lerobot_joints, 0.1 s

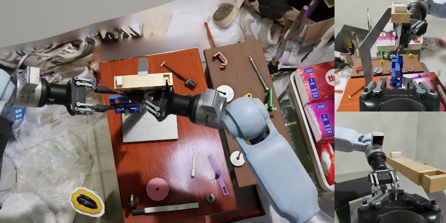R joints -51 67 10 102 18 -18 -44, 479 64 342, 39 90 -17, 92 -40 0, 5. L joints 10 -41 30 -76 -37 1 69, 485 90 283, -5 -87 -50, -100 6 0, 37. Camera 108 6 1352, 30 -4 -95, -13 -99 0
{"right_j1.pos": -50.9, "right_j2.pos": 66.9, "right_j3.pos": 9.5, "right_j4.pos": 102.3, "right_j5.pos": 17.8, "right_j6.pos": -17.5, "right_j7.pos": -43.6, "right_grip.pos": 5, "left_j1.pos": 10.2, "left_j2.pos": -41.0, "left_j3.pos": 29.7, "left_j4.pos": -75.6, "left_j5.pos": -37.5, "left_j6.pos": 0.6, "left_j7.pos": 69.2, "left_grip.pos": 36}

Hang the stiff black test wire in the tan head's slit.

{"right_j1.pos": -50.9, "right_j2.pos": 66.9, "right_j3.pos": 9.5, "right_j4.pos": 102.3, "right_j5.pos": 17.8, "right_j6.pos": -17.5, "right_j7.pos": -43.6, "right_grip.pos": 19, "left_j1.pos": 10.4, "left_j2.pos": -40.9, "left_j3.pos": 29.7, "left_j4.pos": -75.9, "left_j5.pos": -37.5, "left_j6.pos": 0.6, "left_j7.pos": 69.1, "left_grip.pos": 37}
